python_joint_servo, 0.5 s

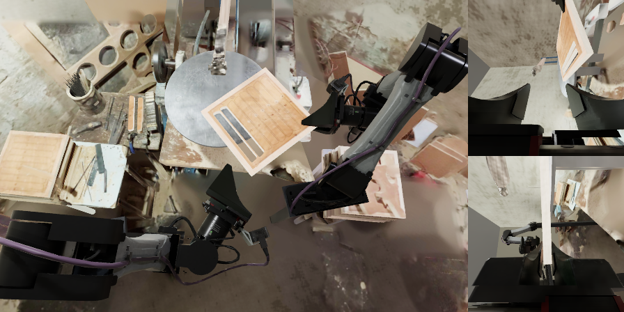R joints -44 143 60 -85 -66 -80, 204 -311 18, 35 93 -9, -2 -8 -100, 15. L joints -105 116 34 72 -63 83, 70 -69 106, 74 -66 -7, -4 7 -100, 80. Camera -64 -56 702, 29 -6 -96, -18 -98 0
right.servo_j([-0.767, 2.489, 1.040, -1.487, -1.156, -1.391])
right.gripper.move(0.015)
left.servo_j([-1.833, 2.017, 0.599, 1.256, -1.105, 1.457])
left.gripper.move(0.080)

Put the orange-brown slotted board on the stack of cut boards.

right.servo_j([-0.756, 2.472, 1.034, -1.469, -1.149, -1.381])
right.gripper.move(0.000)
left.servo_j([-1.833, 2.009, 0.598, 1.260, -1.106, 1.448])
